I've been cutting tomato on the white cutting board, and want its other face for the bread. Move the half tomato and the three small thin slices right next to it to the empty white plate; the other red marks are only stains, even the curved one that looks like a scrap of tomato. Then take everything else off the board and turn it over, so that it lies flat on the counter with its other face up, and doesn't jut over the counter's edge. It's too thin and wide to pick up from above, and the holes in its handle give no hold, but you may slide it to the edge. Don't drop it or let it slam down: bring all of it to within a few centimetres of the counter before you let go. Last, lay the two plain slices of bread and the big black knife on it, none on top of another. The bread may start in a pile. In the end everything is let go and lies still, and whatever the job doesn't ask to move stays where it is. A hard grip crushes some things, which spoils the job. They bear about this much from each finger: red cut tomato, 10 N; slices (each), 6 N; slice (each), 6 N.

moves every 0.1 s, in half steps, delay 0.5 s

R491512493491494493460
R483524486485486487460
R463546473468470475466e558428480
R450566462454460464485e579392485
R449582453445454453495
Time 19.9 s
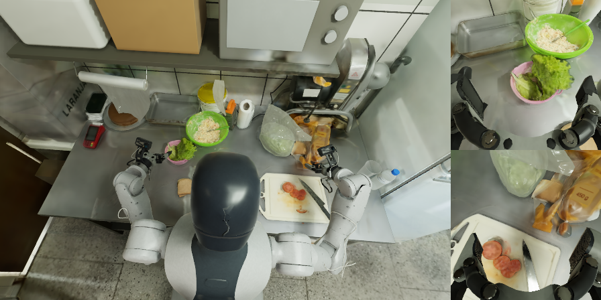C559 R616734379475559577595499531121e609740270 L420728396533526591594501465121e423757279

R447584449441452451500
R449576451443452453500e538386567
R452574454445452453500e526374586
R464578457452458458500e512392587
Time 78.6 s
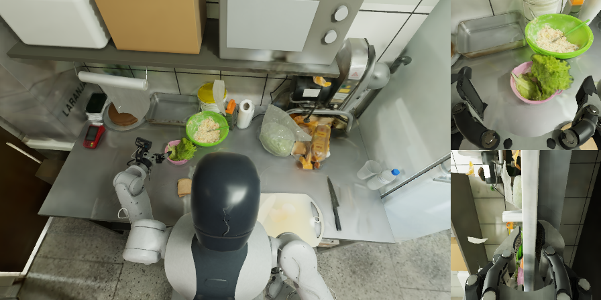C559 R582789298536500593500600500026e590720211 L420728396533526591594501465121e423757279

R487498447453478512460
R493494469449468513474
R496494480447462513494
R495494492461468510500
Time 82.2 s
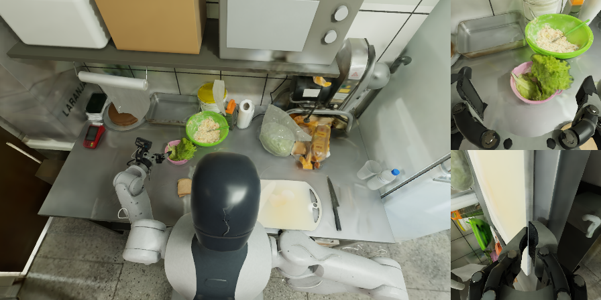C559 R579789306506557582495582443000e626691249 L420728396533526591594501465121e423757279

R534438501495488492500
R536458499497494492500
R525488492497500494500
R504500496
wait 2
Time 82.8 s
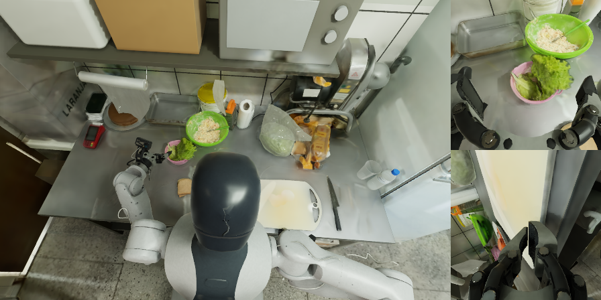C559 R578781307502558582498582442000e623683241 L420728396533526591594501465121e423757279

hold
R517500506498496498540
R533498513496492496540
R571494530491486489536
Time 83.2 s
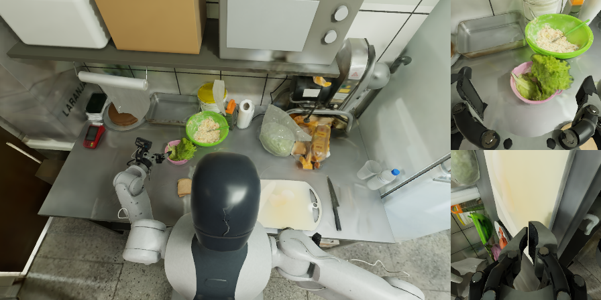C559 R582778307502558581502581442000e619673235 L420728396533526591594501465121e423757279

R598492543487480485516
R617484553488474483505
R624484557488472483500
R621488551484466477500
R611490544480460476500e511508511
R596496533475452474500e518516522
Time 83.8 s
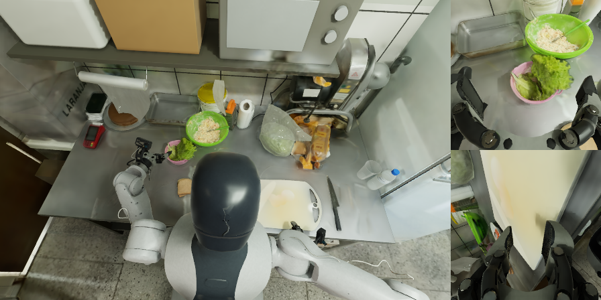C559 R590778310497563577508577437043e616668234 L420728396533526591594501465121e423757279

R589498530473444470500
R585502524469442469500
R582504522467442469500
R580504523467440471500
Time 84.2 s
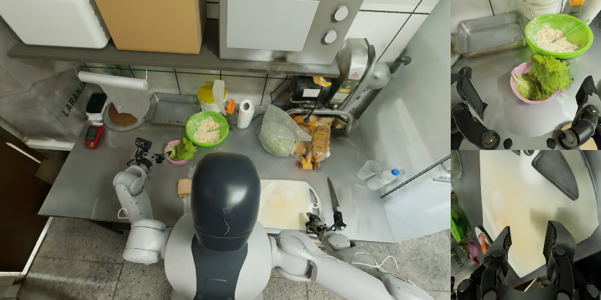C559 R612777319488574566533566433045e615664235 L420728396533526591594501465121e423757279

R578506523467440471500
R575508525469442471500
R571510526469444473500
R554520521476458480500
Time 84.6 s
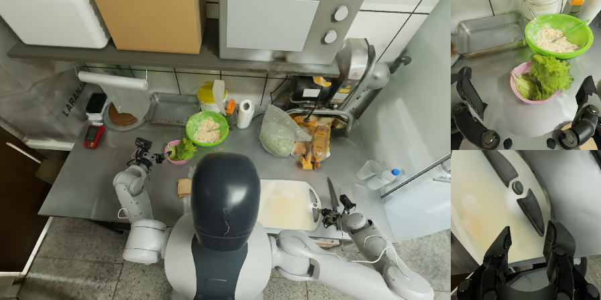C559 R630777323483589541570541442045e620668243 L420728396533526591594501465121e423757279

R538530519483468488500
R517532508491484495500
R501528508
R500516502
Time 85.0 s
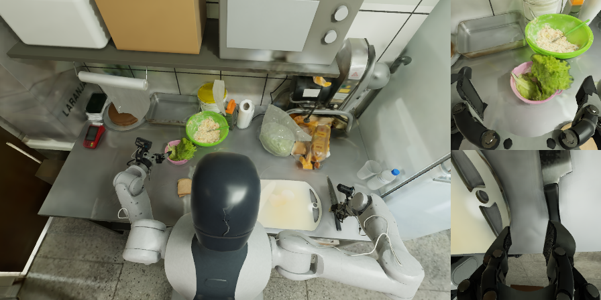C559 R647778325492599511596510473045e626677254 L420728396533526591594501465121e423757279

R500508498
hold
hold
hold
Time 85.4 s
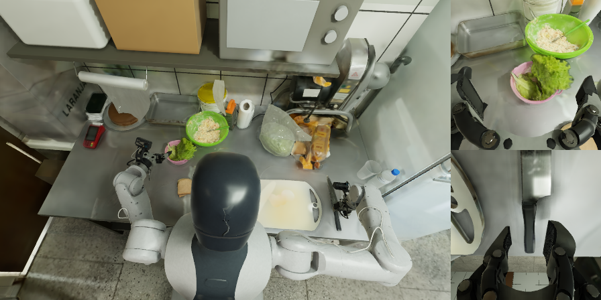C559 R654783328500600500600500491045e629686262 L420728396533526591594501465121e423757279

hold
R502506496
R503510494
R505520493
R503530494
R500526496
R498518498
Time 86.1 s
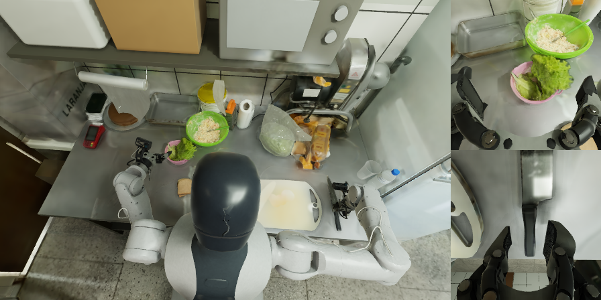C559 R654784328500600500600500491045e629687262 L420728396533526591594501465121e423757279

R500508500500500500460
R500504500498500500460
R500500500500500500468
R498500502500502500481
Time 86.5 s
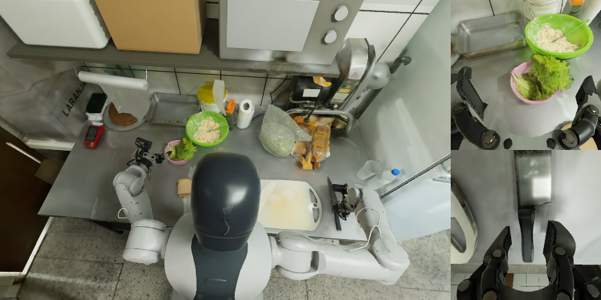C559 R655788327500600500600500491045e629688263 L420728396533526591594501465121e423757279

R498500502500500500481
R498500502500500500481
R498486502
R498472502
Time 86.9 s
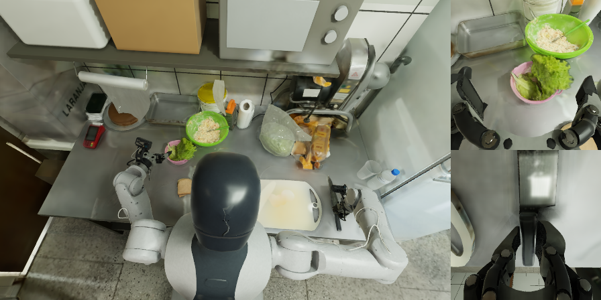C559 R655790327500600499600500491020e629689263 L420728396533526591594501465121e423757279

R502462502
R506458503
R504472504
R504486504
